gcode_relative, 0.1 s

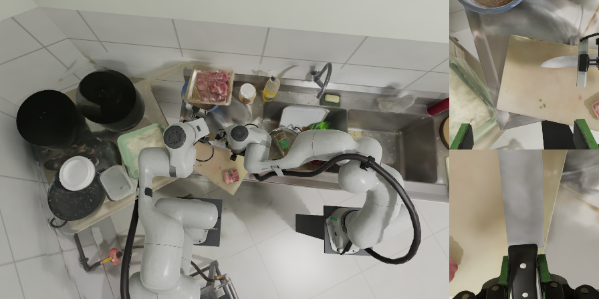R 324 187 80, 1 0 -100, 96 -29 1, 27. L 328 384 353, 31 -2 -95, -26 -96 -7, 90. Camera 17 229 1473, 22 1 -98, 6 -100 0

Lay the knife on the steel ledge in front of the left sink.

T1 G91 G1 X-7.5 Y-26.7 Z1.1 A0.1 B0.2 C1.1 S0.0
T2 G91 G1 X-10.1 Y-16.4 Z-15.5 A1.6 B2.6 C-3.7 S90.5
